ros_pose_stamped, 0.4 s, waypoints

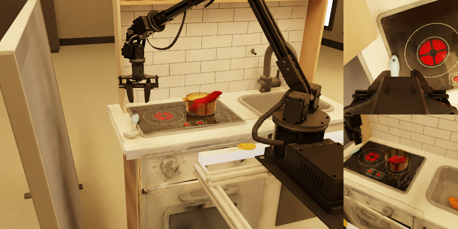R 330 231 133, -2 0 -100, -25 -97 1, 28. Camera -479 381 442, 88 -26 -40, -28 -96 1
pose: {position: {x: 0.3295, y: 0.2310, z: 0.1332}, orientation: {x: 0.992, y: -0.123, z: -0.007, w: 0.002}}
gripper: {position: 0.0279}

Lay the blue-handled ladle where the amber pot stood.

pose: {position: {x: 0.3243, y: 0.2442, z: 0.1102}, orientation: {x: 0.992, y: -0.129, z: -0.007, w: 0.001}}
gripper: {position: 0.0282}
